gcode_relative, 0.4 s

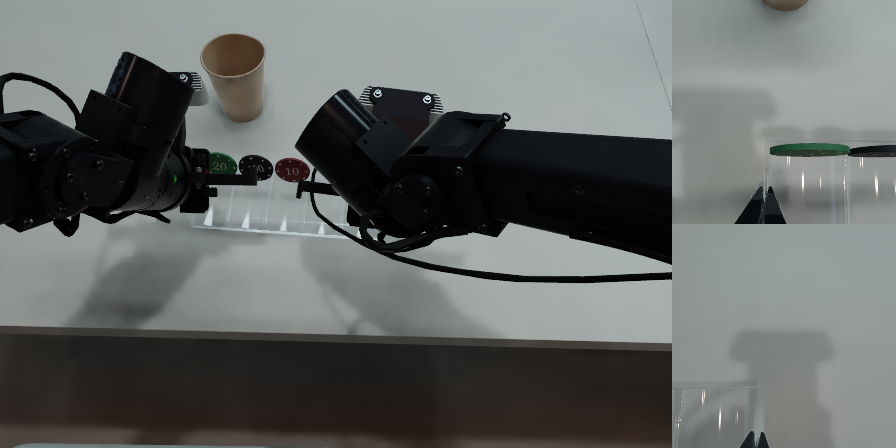R 306 -43 75, 55 1 -83, -9 -99 -7, 3. L 322 158 75, 54 -11 -83, -7 -99 9, 2. Camera -38 2 608, 50 1 -86, 2 -100 0

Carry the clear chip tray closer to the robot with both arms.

T1 G91 G1 X0.2 Y0.3 Z2.0 A0.0 B0.0 C0.0 S0.0
T2 G91 G1 X-0.1 Y-0.3 Z1.7 A0.0 B0.0 C0.0 S0.0
